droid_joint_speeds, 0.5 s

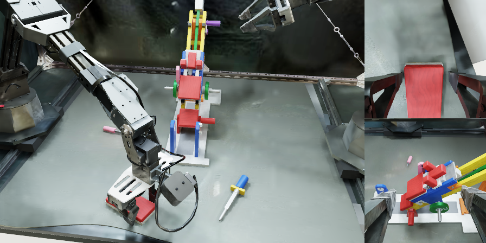R joints -35 -35 42 60 37 -72, 101 -129 312, -1 92 -39, 100 2 3, 66. L joints -31 37 -6 1 61 -5, -249 62 13, -2 1 -100, -89 46 2, 66. Camera -745 -87 587, 82 11 -56, 13 -99 0

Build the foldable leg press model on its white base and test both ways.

[0.00, 0.00, 0.00, 0.00, 0.00, 0.00, 0.01, 0.00, -0.01, 0.02, -0.01, -0.02, 0.02, 0.82]
